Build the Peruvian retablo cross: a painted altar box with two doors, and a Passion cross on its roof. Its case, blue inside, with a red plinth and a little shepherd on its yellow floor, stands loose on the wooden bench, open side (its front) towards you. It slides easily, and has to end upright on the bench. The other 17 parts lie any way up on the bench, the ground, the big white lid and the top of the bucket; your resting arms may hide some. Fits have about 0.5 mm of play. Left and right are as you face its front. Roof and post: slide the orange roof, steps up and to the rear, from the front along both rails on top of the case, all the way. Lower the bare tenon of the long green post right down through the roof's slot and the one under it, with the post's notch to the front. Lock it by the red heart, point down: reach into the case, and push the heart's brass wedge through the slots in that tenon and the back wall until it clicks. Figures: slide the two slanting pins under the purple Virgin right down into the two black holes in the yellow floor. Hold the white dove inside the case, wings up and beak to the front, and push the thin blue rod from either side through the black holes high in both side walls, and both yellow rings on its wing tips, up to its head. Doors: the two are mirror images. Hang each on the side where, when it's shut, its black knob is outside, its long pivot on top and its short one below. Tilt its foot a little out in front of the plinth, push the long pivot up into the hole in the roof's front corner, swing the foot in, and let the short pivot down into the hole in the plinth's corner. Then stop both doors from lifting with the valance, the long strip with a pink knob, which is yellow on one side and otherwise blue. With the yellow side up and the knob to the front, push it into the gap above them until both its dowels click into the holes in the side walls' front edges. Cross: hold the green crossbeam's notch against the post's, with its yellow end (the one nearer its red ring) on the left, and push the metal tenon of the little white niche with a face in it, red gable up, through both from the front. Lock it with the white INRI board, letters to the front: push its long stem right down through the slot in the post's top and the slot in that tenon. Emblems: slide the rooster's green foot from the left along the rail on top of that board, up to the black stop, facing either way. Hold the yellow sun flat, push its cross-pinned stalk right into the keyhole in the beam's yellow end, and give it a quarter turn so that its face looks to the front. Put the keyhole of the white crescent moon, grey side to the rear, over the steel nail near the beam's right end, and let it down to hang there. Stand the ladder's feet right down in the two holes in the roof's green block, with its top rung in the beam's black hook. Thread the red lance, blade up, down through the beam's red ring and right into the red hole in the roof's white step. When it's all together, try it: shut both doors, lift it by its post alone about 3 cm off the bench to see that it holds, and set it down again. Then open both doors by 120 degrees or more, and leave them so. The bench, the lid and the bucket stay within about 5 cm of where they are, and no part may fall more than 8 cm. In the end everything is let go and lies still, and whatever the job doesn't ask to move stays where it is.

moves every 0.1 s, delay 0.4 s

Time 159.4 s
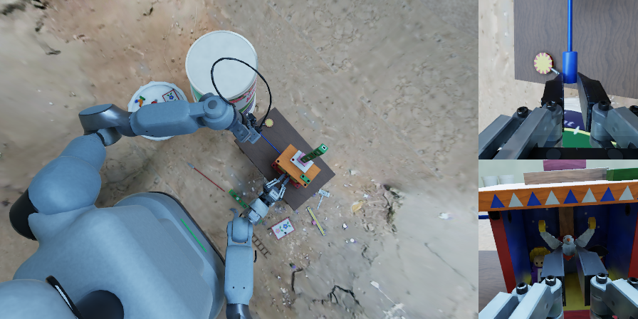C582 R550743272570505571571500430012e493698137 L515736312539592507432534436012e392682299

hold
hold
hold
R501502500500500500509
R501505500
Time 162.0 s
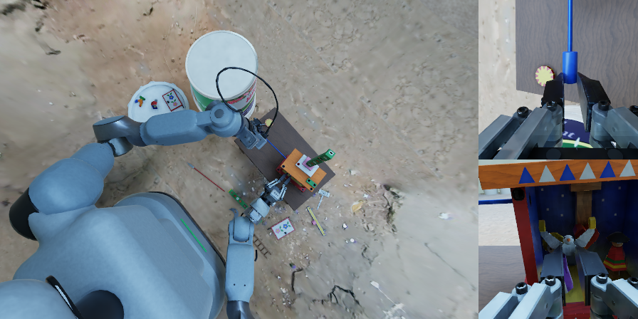C582 R552747272571506570571500429012e494699139 L520736308538592509432535436012e399689292

hold
hold
hold
hold
R499500500500500500490
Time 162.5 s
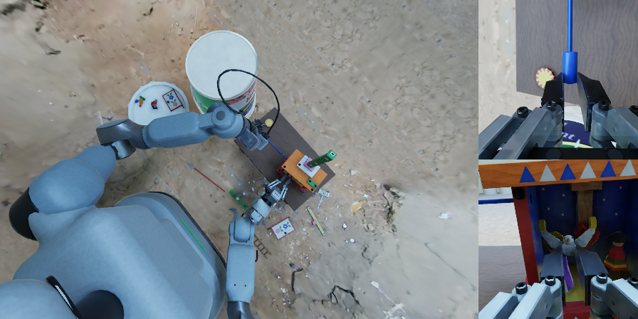C582 R553747271571505570570500429012e494698139 L521737308538592509432535435012e400690290

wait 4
R501499498 L498500501
R503497495 L496500502
R503494492 L495500503
R503491491 L495500504500498500490
R499491488 L495500504
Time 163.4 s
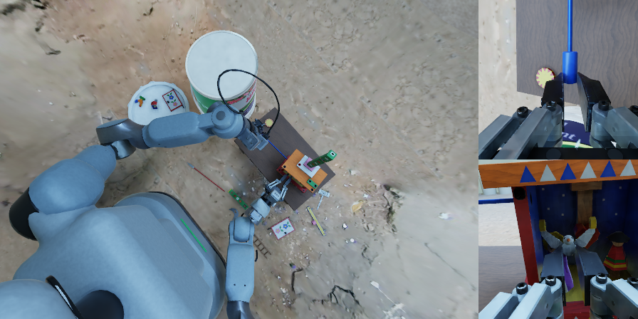C582 R552747271571505570570500429012e494698138 L521737308539592509432535435012e400690291

R495492486 L495500503
R490494484 L494500504501498500490e497505491
R487495483 L495499503501497500490e498506489
R483499489500502500490 L496500498
R481502495e480503500 L496500499500498500490
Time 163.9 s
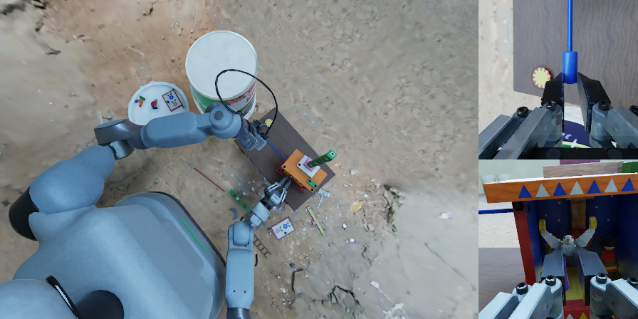C582 R550744267571506571571500429012e493697133 L519737307539592509432534435012e399691290

R478504509501503501490e475509513 L495500500500497500490
R479507517501506501490 L496500500
R489504513500504500490 L497500501e500506489
R490503515500502500490 L497500502500498500490e501507487
R490501520500503499490 L497500500
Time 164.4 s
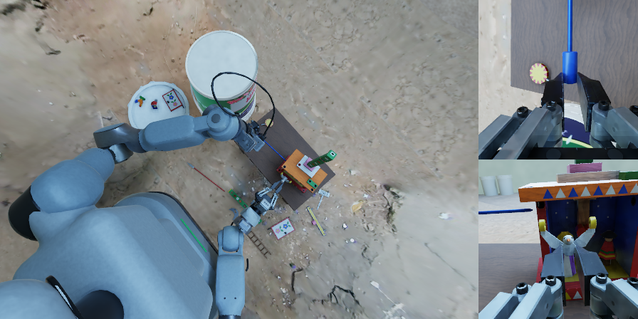C582 R540744264572505569569501428012e486697132 L517737306538592510435535433012e398692287

R485499525501503499490 L497500501500498500490
R493501514e505504518 L497499502
R497502510e510503514 L498500501
R496499512 L498500502e501506488
R495498513500501499490 L497500502500498500490e502507487
